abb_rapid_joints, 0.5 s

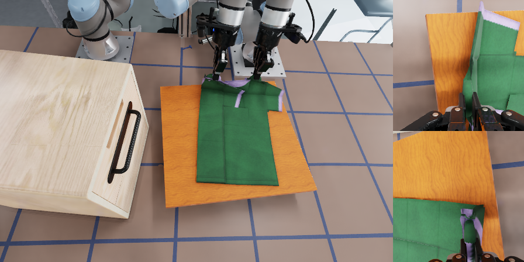R joints 145 -76 105 -125 -109 146, 289 125 180, 32 -9 -94, -95 0 -32, 12. L joints -73 -40 -151 -62 83 -75, 270 280 169, 31 -2 -95, 95 3 31, 11. Camera 809 14 713, -48 6 -87, 2 100 6
T_ROB_R: MoveAbsJ [145.2,-76.3,105.0,-125.0,-109.0,146.0], vmax, fine, tool0;
T_ROB_R: g_MoveTo 11.9;
T_ROB_L: MoveAbsJ [-73.0,-40.0,-150.9,-61.9,82.7,-75.3], vmax, fine, tool0;
T_ROB_L: g_MoveTo 11.4;

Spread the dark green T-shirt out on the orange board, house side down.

T_ROB_R: MoveAbsJ [151.6,-77.7,109.8,-129.9,-115.5,152.0], vmax, fine, tool0;
T_ROB_R: g_MoveTo 0.0;
T_ROB_L: MoveAbsJ [-73.0,-40.0,-150.8,-61.9,82.7,-75.3], vmax, fine, tool0;
T_ROB_L: g_MoveTo 0.4;
